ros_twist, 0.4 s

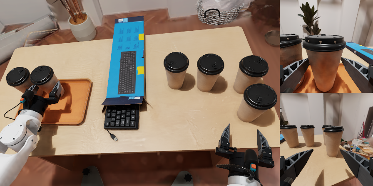R 377 -435 84, 97 -21 -14, -22 -98 0, 82. L 562 280 85, 99 1 -14, 1 -100 0, 82. Camera 138 -210 703, 51 15 -84, 7 -99 -13

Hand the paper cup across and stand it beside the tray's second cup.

right_twist: {linear: {x: 0.003, y: -0.042, z: -0.033}, angular: {x: 0.00, y: -0.01, z: -0.08}}
right_gripper: {position: 0.083}
left_twist: {linear: {x: -0.057, y: 0.000, z: 0.004}, angular: {x: 0.00, y: 0.00, z: 0.00}}
left_gripper: {position: 0.083}
